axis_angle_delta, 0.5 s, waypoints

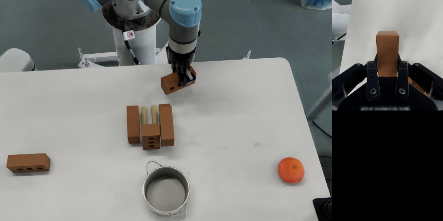R 289 307 89, 0 0 -100, 64 77 0, 38. Camera 842 485 973, -43 -17 -88, -40 92 2

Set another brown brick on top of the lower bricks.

position: 9.5 -6.4 3.1; rotation: 0.00 0.00 -1.00 22.6; gripper: 0.0
